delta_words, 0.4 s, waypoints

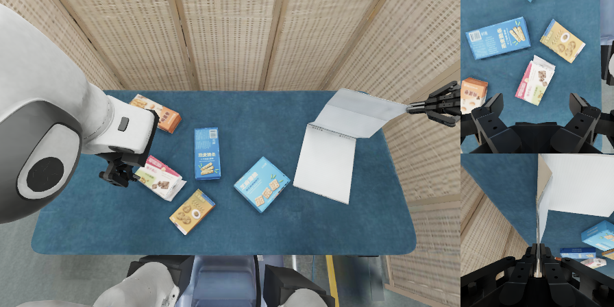R 535 463 316, -63 72 30, -30 12 -94, 4. L -205 419 147, 0 100 4, -15 3 -99, 85. Camera 748, 0 94 35, 100 0 0

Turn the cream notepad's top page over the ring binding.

R right 26 down 2 away 65 tipaway 1 cw 2 tipleft 1 close 4
